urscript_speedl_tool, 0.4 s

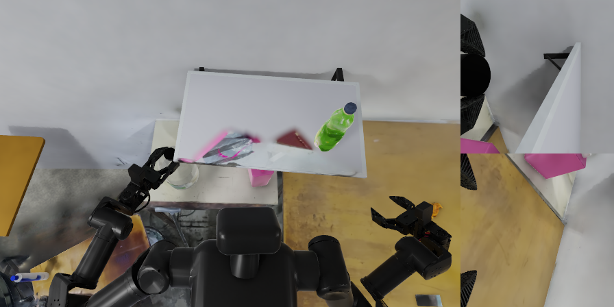R 575 1130 257, -41 59 70, 88 4 47, 95. L -239 1024 431, 48 24 84, 87 0 -50, 48. Camera 1338, -1 92 38, 100 1 0

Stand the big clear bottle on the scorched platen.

speedl(in_tool([0.000, 0.000, 0.000, 0.00, 0.00, 0.00]), a=5) # right
rq_move(0) # right
speedl(in_tool([-0.069, -0.308, -0.206, 0.28, 0.06, -0.08]), a=5) # left
rq_move(175) # left
